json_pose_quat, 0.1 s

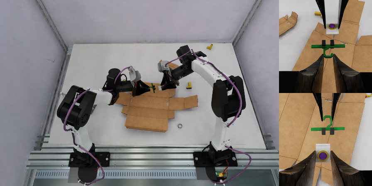R 346 -67 123, -15 81 -56, 99 16 -3, 25. L 341 10 113, 16 -98 -13, -99 -17 3, 16. Camera -167 21 946, 50 4 -87, 0 -100 -4
{"right": {"position": [0.346, -0.067, 0.123], "rotation": [0.366, -0.576, -0.669, -0.293], "gripper": 0.025}, "left": {"position": [0.341, 0.010, 0.113], "rotation": [0.436, 0.580, -0.476, 0.498], "gripper": 0.016}}

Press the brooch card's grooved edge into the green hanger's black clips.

{"right": {"position": [0.350, -0.062, 0.127], "rotation": [0.348, -0.582, -0.669, -0.305], "gripper": 0.000}, "left": {"position": [0.338, 0.009, 0.119], "rotation": [0.437, 0.570, -0.479, 0.505], "gripper": 0.000}}
